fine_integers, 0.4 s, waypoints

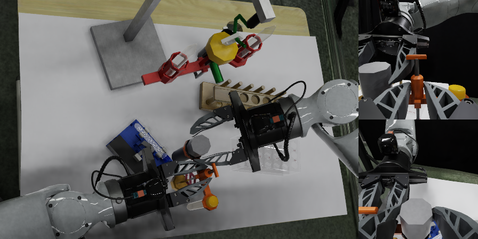R 277 -136 201, -17 85 -50, 98 19 0, 47. L 224 -144 185, 20 -98 6, -98 -20 0, 16. Camera 149 203 924, 22 -38 -90, -10 -93 37
27662,-13552,20062,-13996,-17065,-8099,4698,22416,-14440,18477,13080,-10632,13921,1598

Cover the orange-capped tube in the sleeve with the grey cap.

28335,-17417,23630,-13995,-17076,-8078,4798,22464,-14381,18359,13108,-10662,13914,0
